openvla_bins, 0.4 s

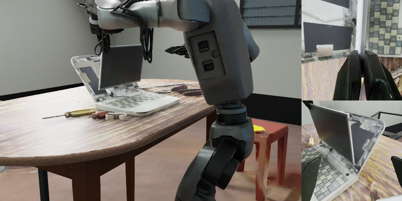R 81 -192 1258, -95 11 -28, -30 -19 94, 81. L -145 -166 1035, 10 81 58, 82 25 -51, 5. Camera 253, 0 -98 -21

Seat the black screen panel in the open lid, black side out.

128 128 128 128 128 128 255 123 131 132 127 129 124 0
